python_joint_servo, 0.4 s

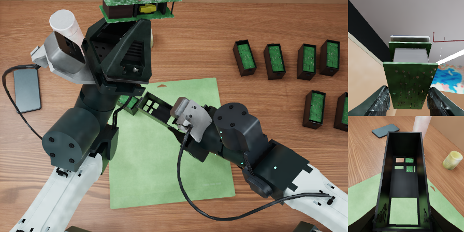R joints 45 72 49 -10 -7 -15, 266 33 226, 52 68 -52, 84 -53 14, 40. L joints -18 75 47 83 17 -49, 297 91 541, 42 -47 78, -89 -39 25, 34. Camera 45 49 863, 35 -1 -94, -2 -100 1
right.servo_j([0.777, 1.258, 0.850, -0.166, -0.128, -0.259])
right.gripper.move(0.040)
left.servo_j([-0.318, 1.306, 0.826, 1.447, 0.304, -0.850])
left.gripper.move(0.034)

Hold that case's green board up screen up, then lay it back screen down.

right.servo_j([0.933, 1.294, 0.757, -0.080, 0.033, -0.090])
right.gripper.move(0.029)
left.servo_j([-0.358, 1.306, 0.810, 1.344, 0.236, -0.672])
left.gripper.move(0.023)
